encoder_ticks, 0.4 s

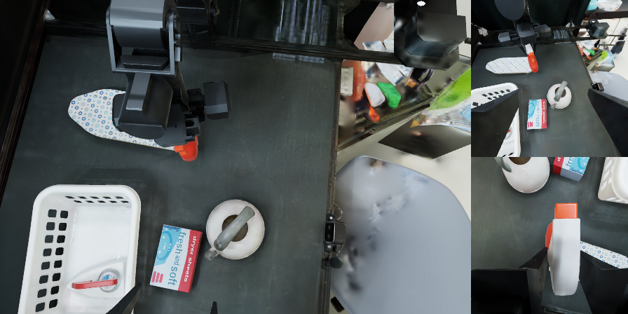R joints -19 85 75 -68 -3 -12, -8 -157 168, -4 20 -98, 98 21 0, 26. L joints 0 73 86 -53 -1 -1, -60 107 334, -11 -76 -64, -99 15 0, 86. Camera -129 27 745, 3 -23 -97, -100 -8 -1
1836,3021,2902,1273,2019,1915,26,2044,2881,3027,1446,2035,2035,86

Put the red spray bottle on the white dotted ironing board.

1589,2912,2791,1285,2068,2120,12,2044,2881,3027,1446,2035,2035,86
